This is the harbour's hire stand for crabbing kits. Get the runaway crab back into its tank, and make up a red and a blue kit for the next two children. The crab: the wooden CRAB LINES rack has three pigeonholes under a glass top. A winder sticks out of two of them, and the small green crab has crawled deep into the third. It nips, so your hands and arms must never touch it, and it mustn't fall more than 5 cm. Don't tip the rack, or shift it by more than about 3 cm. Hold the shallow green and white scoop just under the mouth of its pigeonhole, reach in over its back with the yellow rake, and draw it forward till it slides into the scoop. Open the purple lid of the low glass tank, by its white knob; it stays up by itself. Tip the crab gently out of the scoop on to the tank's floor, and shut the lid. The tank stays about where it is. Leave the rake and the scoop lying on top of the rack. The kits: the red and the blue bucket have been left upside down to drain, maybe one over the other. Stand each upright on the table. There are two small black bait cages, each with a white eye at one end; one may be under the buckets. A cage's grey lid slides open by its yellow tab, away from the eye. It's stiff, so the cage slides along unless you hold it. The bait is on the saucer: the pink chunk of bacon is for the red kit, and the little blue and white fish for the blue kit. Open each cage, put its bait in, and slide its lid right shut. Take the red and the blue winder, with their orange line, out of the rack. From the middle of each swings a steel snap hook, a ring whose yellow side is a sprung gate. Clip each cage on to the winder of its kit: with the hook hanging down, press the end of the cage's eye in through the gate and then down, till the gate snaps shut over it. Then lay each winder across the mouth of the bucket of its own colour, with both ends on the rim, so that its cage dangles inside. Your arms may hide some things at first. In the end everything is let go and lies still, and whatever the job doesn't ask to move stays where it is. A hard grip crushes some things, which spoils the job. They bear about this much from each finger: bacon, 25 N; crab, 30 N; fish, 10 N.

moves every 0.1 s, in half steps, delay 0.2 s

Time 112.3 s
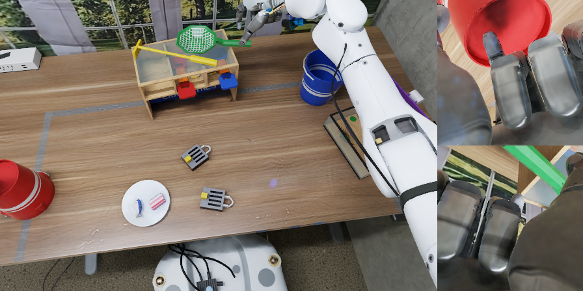C561 R513636412483599499507500400053e569592296 L366651294483598498490500600034e390599189

R480506511
R482506507500502503500
R484504505
R484504505
R484504505498500501500
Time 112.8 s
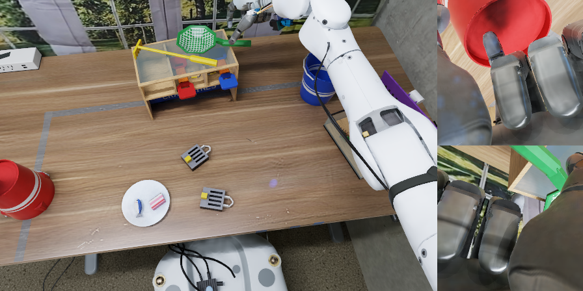C561 R508638414481598499505500400053e563589297 L366651294483598498490500600034e390599189

R484502505
R490502503
R494500502
hold
hold
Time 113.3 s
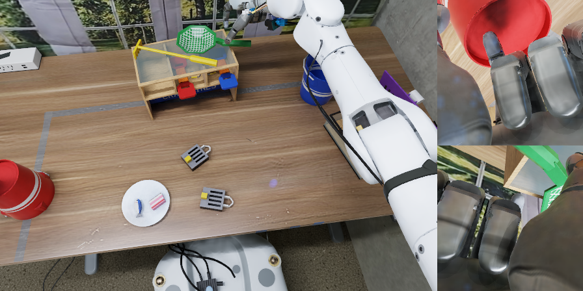C561 R506638415480598498505499400053e560586298 L366651294483598498490500600034e390599189

R496500498
R496500498
hold
hold
hold
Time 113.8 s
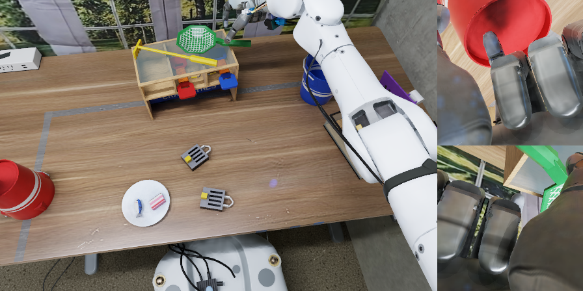C561 R506638415480598499505500400053e560586298 L366651294483598498490500600034e390599189

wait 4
R499520498500502503500
R500542497
R502550496
R503544497
R502522499499500498460
R503506500500500497460
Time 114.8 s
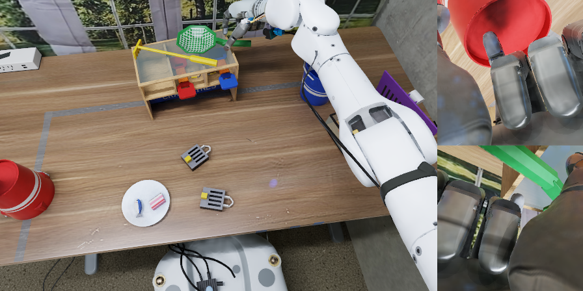C561 R505646415479598498504499400053e559587298 L366651294483598498490500600034e390599189

R503502500500500497474
R503502500500500500488
R504502502500502500488
R506502501500502500488
R506476495
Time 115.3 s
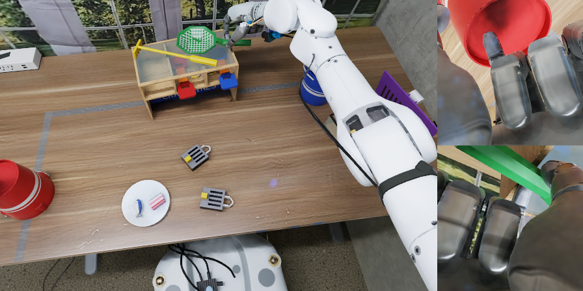C561 R505647415479598499504499400015e559588297 L366651294483598498490500600034e390599189

R508448488
R519448472503508500490
R528462455504514502490
R525486454504512502490
R526494453504512502490
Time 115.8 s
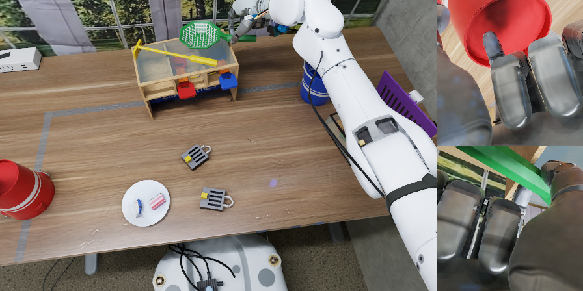C561 R510639410481598499498499400015e566597293 L366651294483598498490500600034e390599189

R533494448503514500490
R543500442503516500490
R524498460501510502490
R526498459501512502490
R535494451503516500490
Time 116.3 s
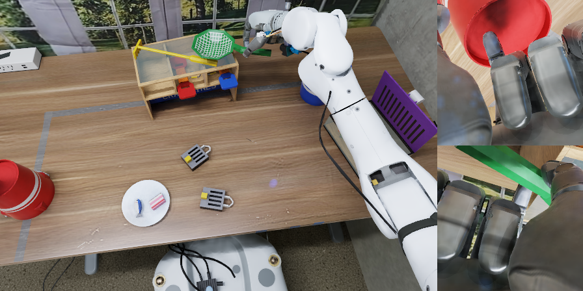C561 R519640398481598502487500401015e577611282 L366651294483598498490500600034e390599189

R545498441503518500490e545534451
R526500459503510500490e532520467
R526500459503510500490
R533500448503514500490
R545500441503518500490
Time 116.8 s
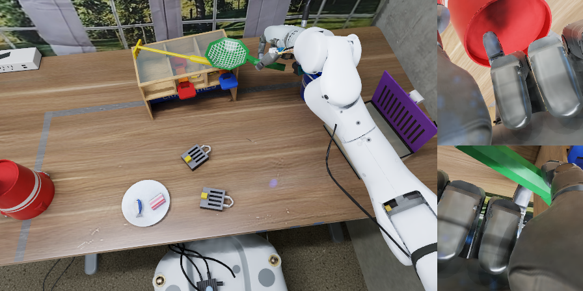C561 R527640387482598506475501403015e584618273 L366651294483598498490500600034e390599189

R526498459501510502490
R526498459501510502490
R538496452503514500490
R545500441503518500490e541506459
R526500459501512502490e534498475
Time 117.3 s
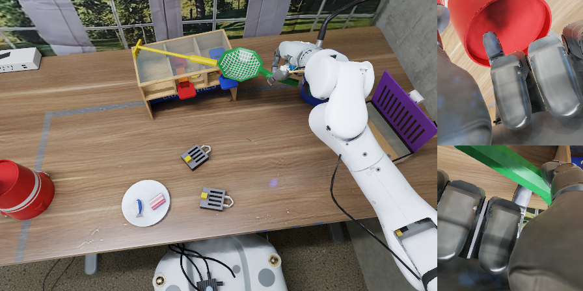C561 R537641375484598509462503407015e589622264 L366651294483598498490500600034e390599189

R526502459503510500490
R534504450503514500490
R545510441500518500490
R526506462500510500490
R525510464501508502490
